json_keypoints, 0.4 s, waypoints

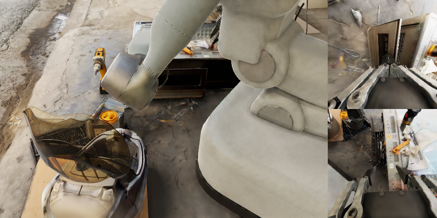R 242 -268 291, 37 29 -88, 62 -79 0, 59. L 415 -38 157, 33 -41 -85, 53 -67 52, 0. Camera -210 729 795, 45 -62 -65, -81 -58 0
{"right": {"points": [198.0, -303.1, 396.9, 217.8, -237.3, 290.8, 266.8, -299.6, 290.9]}, "left": {"points": [375.6, 11.7, 259.1, 420.1, -44.2, 162.1, 409.5, -30.9, 151.6]}}

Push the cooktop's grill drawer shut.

{"right": {"points": [198.0, -303.1, 396.9, 217.5, -237.0, 290.8, 267.0, -300.0, 290.9]}, "left": {"points": [412.5, -34.5, 260.3, 457.6, -90.9, 163.9, 447.1, -77.6, 153.3]}}
